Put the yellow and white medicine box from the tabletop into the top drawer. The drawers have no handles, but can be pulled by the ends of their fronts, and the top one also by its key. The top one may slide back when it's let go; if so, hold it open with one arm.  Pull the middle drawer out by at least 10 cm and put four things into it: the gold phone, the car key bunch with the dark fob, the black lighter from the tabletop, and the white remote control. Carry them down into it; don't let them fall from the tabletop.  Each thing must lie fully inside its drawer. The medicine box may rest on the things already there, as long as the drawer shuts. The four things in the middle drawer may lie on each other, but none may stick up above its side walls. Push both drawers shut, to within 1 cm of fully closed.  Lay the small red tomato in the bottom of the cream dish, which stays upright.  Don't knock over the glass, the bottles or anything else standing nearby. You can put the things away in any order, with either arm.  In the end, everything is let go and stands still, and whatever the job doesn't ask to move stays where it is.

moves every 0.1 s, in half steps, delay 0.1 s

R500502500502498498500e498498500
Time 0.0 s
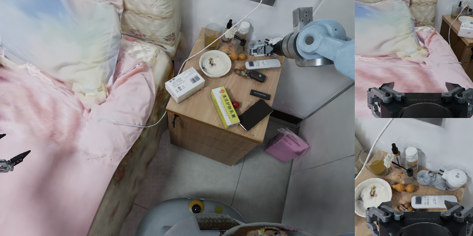C568 R582669380492584554599502510104e630572267 L384670300542560568586498449104e399639173

R504506503505496497500e494490499
R506514503509490494500e486480497
R508518499512482488500e481470494
R510524490513476486500e475464491
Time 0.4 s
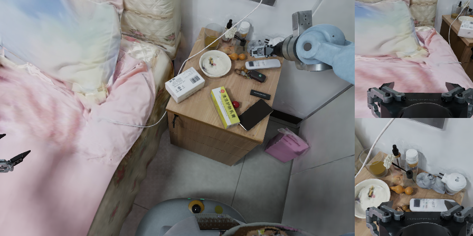C568 R583670381492581559599498516104e628569266 L384670300542560568586498449104e399639173

R510528477515468484500e472456489
R513534460513460484500e466452484
R517540432507454483500e465448479
R521540406501452484500e462448475
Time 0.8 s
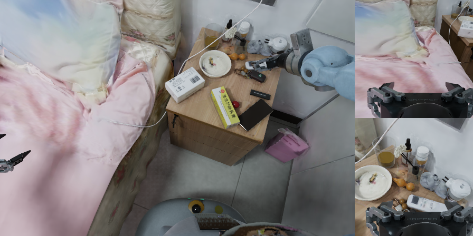C568 R584675376484575564591485540104e623561264 L384670300542560568586498449104e399639173

R523544376493448484500e460446472
R527544350486448487500e459448470
R533538329481450491500e459452466
R540530316477454492500e462456465
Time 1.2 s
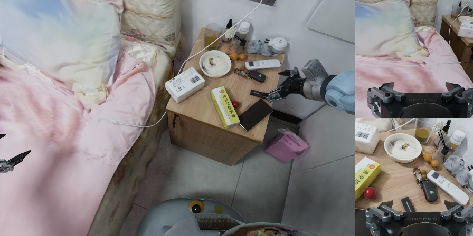C568 R588683351468580551567481572104e615551258 L384670300542560568586498449104e399639173

R540520314474460495500e465460467
R536510324474466497500e469466470
R530502347476474498500e474474475
R521498384482482501500e479480480
